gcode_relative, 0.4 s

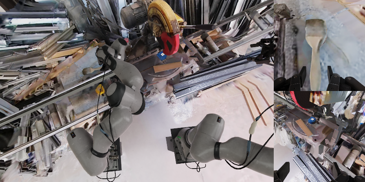R 429 -630 386, 36 61 -71, 86 -50 0, 89. L 623 286 11, -7 60 -80, 99 12 0, 48. Camera 25 39 1195, 29 -2 -96, -11 -99 -1

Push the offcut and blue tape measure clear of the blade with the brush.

T2 G91 G1 X-0.9 Y-0.3 Z-0.3 A0.2 B0.2 C0.0 S0.0
